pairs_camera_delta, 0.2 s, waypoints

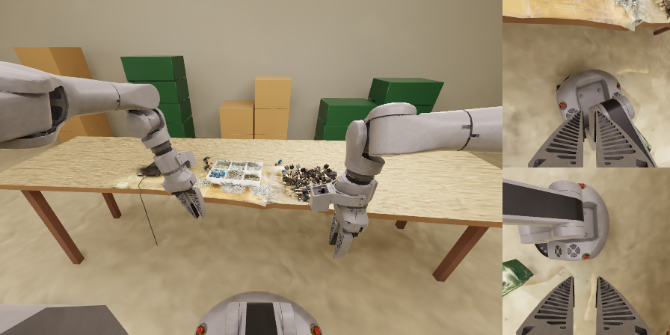R 240 229 577, 0 86 51, 9 -50 86, 40. L -178 158 694, 33 86 40, 91 -17 -39, 19. Base. Camera 590, 0 -86 -51

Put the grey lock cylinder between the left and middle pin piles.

R: position x=+1 y=+0 z=+0 rotation rx=-0.1 ry=+0.1 rz=-0.1 grip=-1 | L: position x=+0 y=+0 z=+0 rotation rx=+0.0 ry=+0.1 rz=-0.2 grip=-1 | base forward=+20 left=-2 turn_left=+0.0
